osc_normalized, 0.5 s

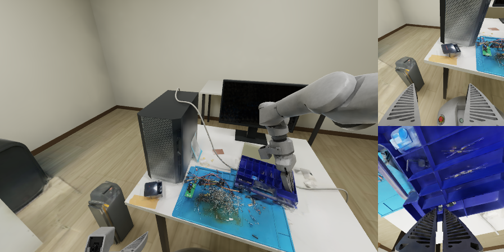R 335 -424 60, -33 -29 -90, 71 -70 -3, 13. L 147 233 67, 76 2 -65, 2 -100 -1, 119. Base. Camera -115 24 641, 87 0 -50, 0 -100 0

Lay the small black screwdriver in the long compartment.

[0.003, 0.009, -0.001, 0.014, -0.007, -0.002, 0.77, 0.000, 0.000, 0.000, 0.000, 0.000, 0.000, -0.98, 0.000, 0.000, 0.000]
